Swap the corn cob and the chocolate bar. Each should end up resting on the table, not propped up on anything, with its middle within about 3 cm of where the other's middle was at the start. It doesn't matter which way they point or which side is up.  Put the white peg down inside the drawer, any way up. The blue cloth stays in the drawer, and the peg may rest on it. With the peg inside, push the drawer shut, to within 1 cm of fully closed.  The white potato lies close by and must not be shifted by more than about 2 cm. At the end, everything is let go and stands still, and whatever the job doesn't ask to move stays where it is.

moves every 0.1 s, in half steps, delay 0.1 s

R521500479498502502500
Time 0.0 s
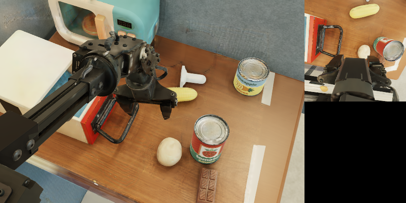C555 R497619328510599506401509514049

R540502460498502504500
R555504451498506506500
R553508447498508506500
R551512449498508506500
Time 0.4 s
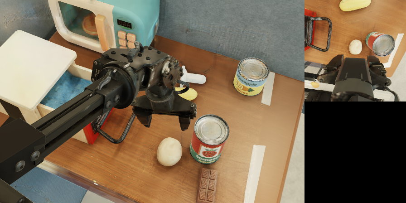C555 R505619321509599504401509512049

R547520450498506508500
R547528452498506508500
R542530456496506506500
R528524469498506506500
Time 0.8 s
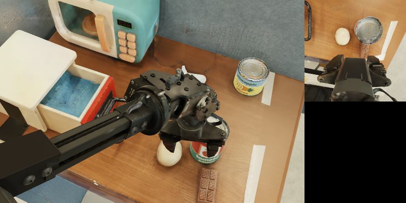C555 R515621311507600502401506514049

R517528479500506506500
R517530485
R515530485498502504500
R513524487498502504500
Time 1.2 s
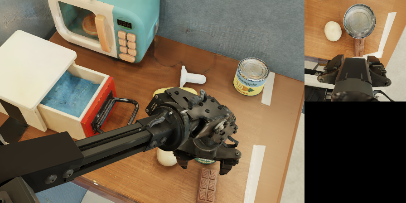C555 R519626306505600501401505516049

R509522490
R508518492500504504500
R506518492
R508516492
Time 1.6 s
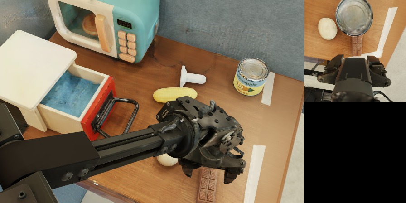C555 R521629304503600500401503517049

R506516492
R506516492500502504500
R502512496
R500508500
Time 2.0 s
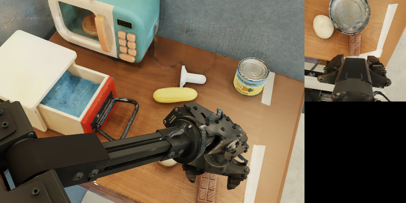C555 R523631303502600500402503517049

R500504502
R502504502
R500504502
hold
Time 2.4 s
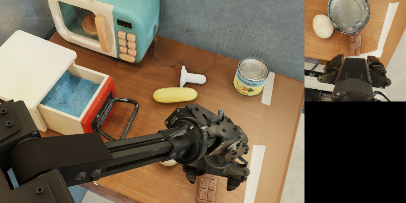C555 R523632303502600499402502518049

hold
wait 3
R498522496
R499542490
R493552488
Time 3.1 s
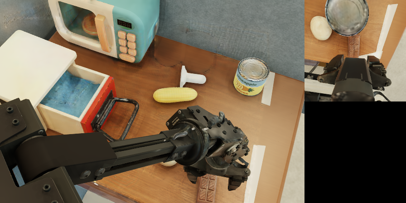C555 R523634303503600501402503518049

R493550490
R494538494
R494530496
R494524496
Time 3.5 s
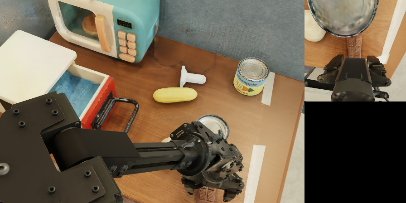C555 R523643302502600500402502518049

R494520498
R496510498498502502460
R496504498498500502460
R498500498500500500465
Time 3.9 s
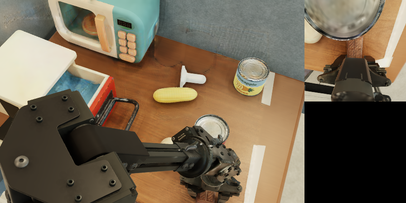C555 R523646302502600500402502518033

R498500500498500500471
R496502500498500500471
R496502500500500500471
R498482500
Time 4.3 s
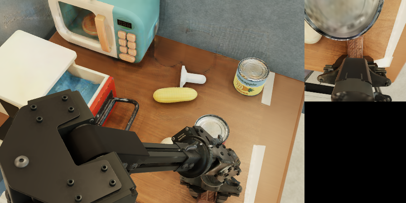C555 R523646302502600500402502519030

R500462500
R500442502
R504426504
R506448504
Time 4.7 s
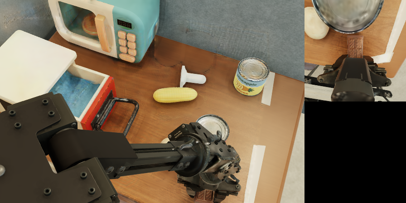C555 R521641301499600499402499519030

R508476504
R502492500
R502492500
R502492502
R502492502
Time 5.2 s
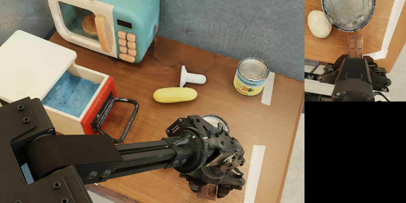C555 R522637301500600500402500519030

R502494502
R500496500
hold
hold
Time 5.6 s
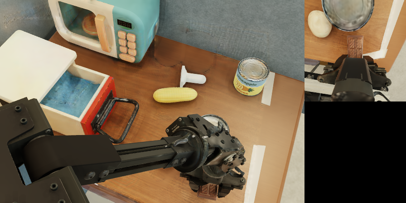C555 R522636301501600500402501519030

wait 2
R502472500500504500490
R500444500500508500490
R482428507502512496490
R455426512500514498490
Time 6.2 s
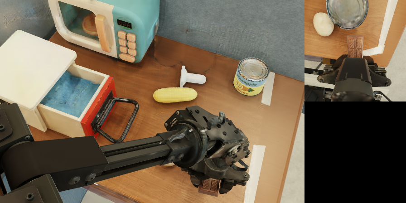C555 R521629301500600499403500525030

R439454517500510498490
R431486520502506498490
R429500516500506500490
R427506512498506500490
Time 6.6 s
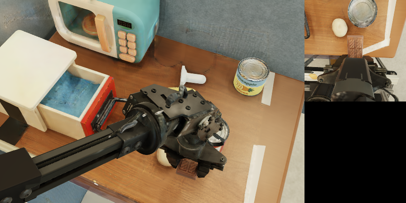C555 R511620304502600501407502536030

R425506514500506502490
R427504512500504502490
R431518510500504500490
R431532510498506500490
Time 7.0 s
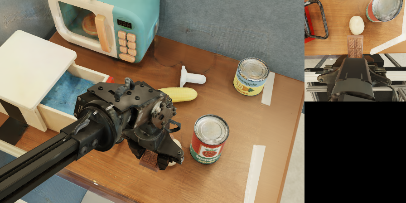C555 R497620307501600501410500543030

R439534509498504502490
R466548508500502500490
R484566501500506500490
R490570495498508502490
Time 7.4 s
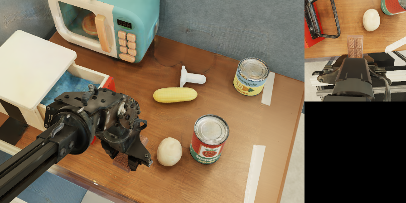C555 R488627310501600503413500549030

R492550494494504502490
R494540496
R494540498
R494542494
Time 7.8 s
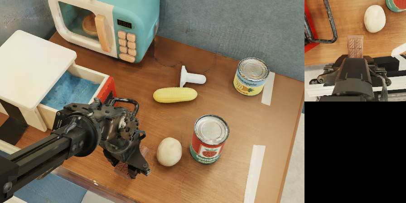C555 R487636310501600502414500552030

R494536494
R496530494
R496524494
R494522496
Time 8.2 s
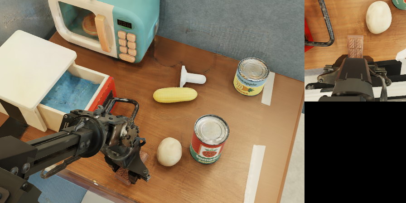C555 R487641310501600502414500551030

R496524496
R496524494498500502490
R494522494
R494514494498500502519
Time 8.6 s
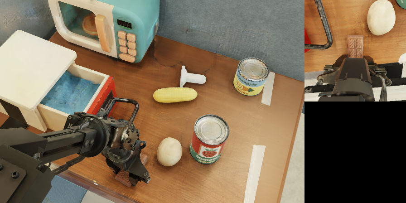C555 R487644310501600502414500551030

R496508496500500502519
R496508496500500500516
R496508494
R496506496
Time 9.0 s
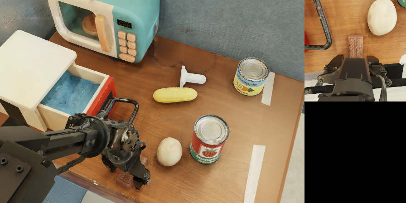C555 R487645310501600502414500552048

R496506496
R496504498
hold
hold
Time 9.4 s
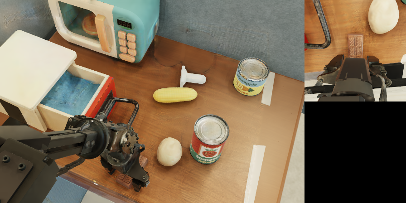C555 R487646309501600501414500552048

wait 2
R500472500
R502442500
R505424512502512500500
R511418527504524498500
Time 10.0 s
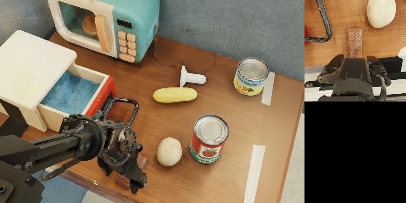C555 R486641308500600498415501553048

R523442549504530498500
R528468566504532498500
R520484545502522498500
R520496541498520502500
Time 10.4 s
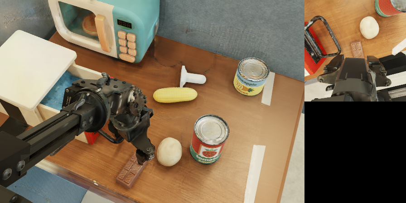C555 R490630318501600503428499570048

R527496558498530500500
R522498545500522500500
R520500541498520502500
R525496555498532500500
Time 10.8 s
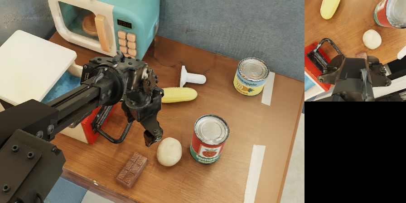C555 R494630327501600503442498581048

R522496545498522500500
R522498543498520500500
R527498558498530500500
R520498543498520500500
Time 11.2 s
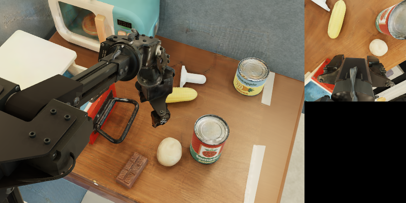C555 R499630338501600503459498591048

R518500537498520500500
R522498543500524500500
R522500543500520500500
R513498525498512502500
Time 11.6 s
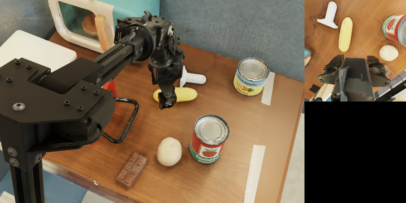C555 R503630347501600503475497597048

R511500519498512502500
R511506519498514500500
R511506519500512500500
R509504515498510502500
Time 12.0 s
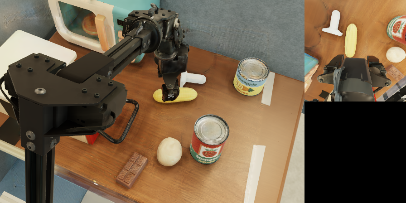C555 R505631351501600503483498599048

R509502511498508500500
R509502511498508500500
R507500512500510500500
R507502510500510500500
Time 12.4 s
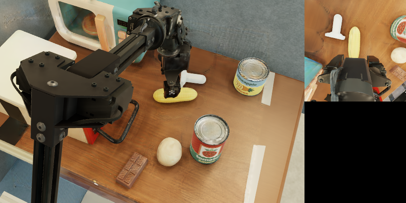C555 R507632354501600502489498599048

R506500506
R504496502
R502496500
R504494500
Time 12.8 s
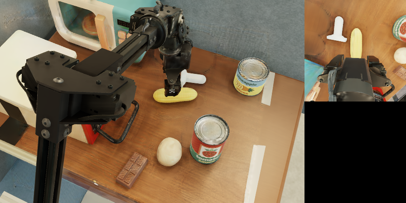C555 R507633355501600503492498600048

R502494500
R502494500
R504496500
R502498498
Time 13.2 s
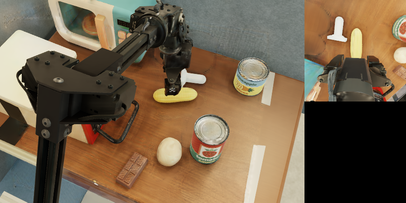C555 R507633355501600502492498600048

hold
hold
R500520496
R500542494
R500550494
